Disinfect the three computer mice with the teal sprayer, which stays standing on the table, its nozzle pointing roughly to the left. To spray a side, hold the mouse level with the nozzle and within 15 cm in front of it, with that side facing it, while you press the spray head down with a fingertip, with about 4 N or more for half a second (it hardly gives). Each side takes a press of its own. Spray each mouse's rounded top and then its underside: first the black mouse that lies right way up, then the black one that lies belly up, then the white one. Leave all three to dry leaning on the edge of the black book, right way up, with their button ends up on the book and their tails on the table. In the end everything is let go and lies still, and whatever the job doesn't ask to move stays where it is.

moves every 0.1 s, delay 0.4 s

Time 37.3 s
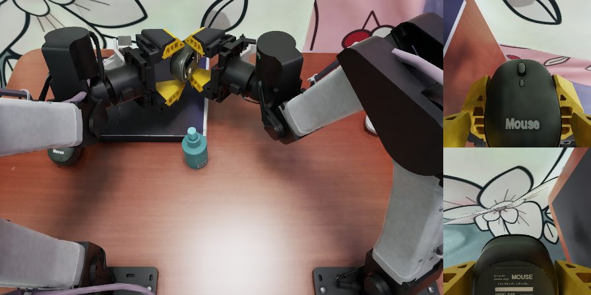C562 R485610359417508555491596473057 L484609351578524558509404527076

L500500501500499500495
L500500501500499500490
L500500501500499500490
L499500501500500500490
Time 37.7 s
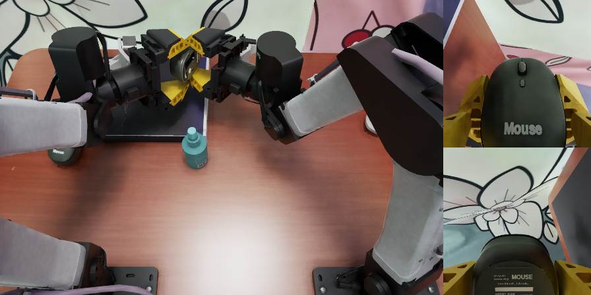C562 R485610359417508555491596473057 L485610351577524559509404527074

L499500500500500500490
L500500500500500500490
L500500500500500500490
L500500500500500500495
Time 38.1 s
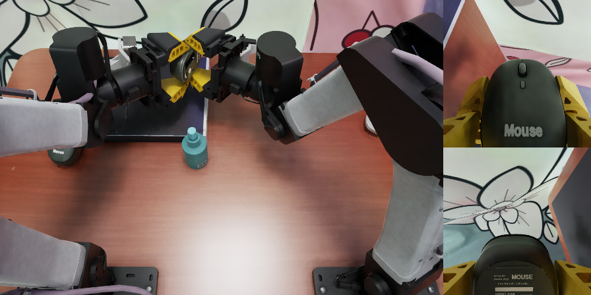C562 R485611359417508555491596472057 L485609351577524560509404527059

L500500500500500500495
L500500500500500500495
L500500500500500500505
hold
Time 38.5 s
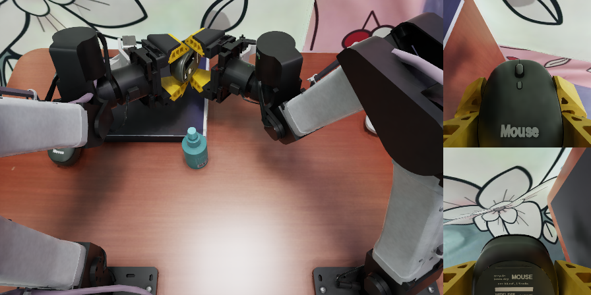C562 R485611359417509555491596472057 L485609351577524560509404526057

hold
R500499500501500500527
R500499500501500500527
R500501500500500500515
R500502500
R500502500
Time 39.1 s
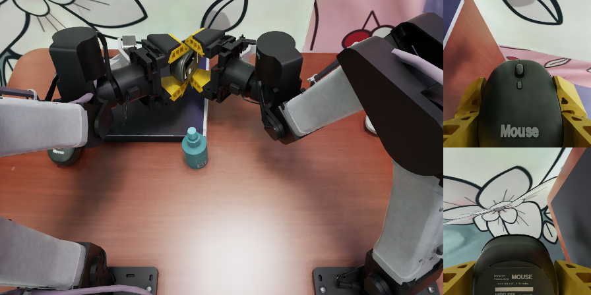C562 R485610359417508555491596473076 L485610351577524560509404527057

R500502500
R503502498 L495500503
R506502497 L491500506
R513501491 L481501509501498502500
R521502486 L472499511502496504500
R523501480500498496500 L472496502505491510500
R523497480502496493500 L476492493508488515500
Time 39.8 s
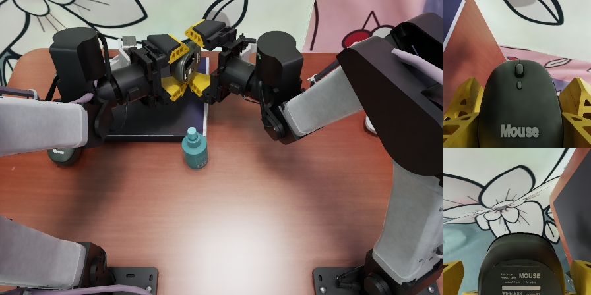C562 R485610359417507555491596474083 L484610351577524559509404528057

R514498479505492487500 L478488486511484519500
R507501479507489483500 L476490483511482521500
R501501480510487481495 L475496483509480521500
R498498483512486481495 L474499483508479522500
